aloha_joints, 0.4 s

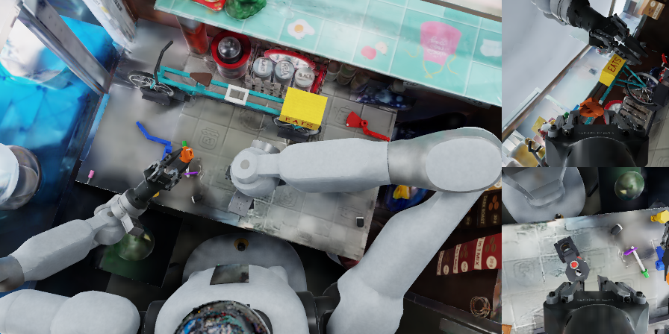R joints 58 64 -91 126 27 -20 -51, 310 -21 158, 11 15 -98, 44 88 18, 22. L joints 23 -14 75 -110 24 -24 -59, 381 117 182, 57 -78 26, -27 -48 -84, 43. Camera 160 -41 1182, 17 -1 -98, -6 -100 0
[0.403, -0.245, 1.305, -1.915, 0.418, -0.414, -1.025, 0.42, 1.015, 1.119, -1.580, 2.197, 0.478, -0.357, -0.897, 0.22]

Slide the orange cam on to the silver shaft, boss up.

[0.403, -0.245, 1.305, -1.915, 0.418, -0.414, -1.025, 0.29, 0.957, 0.900, -1.586, 2.253, 0.425, -0.299, -0.703, 0.29]
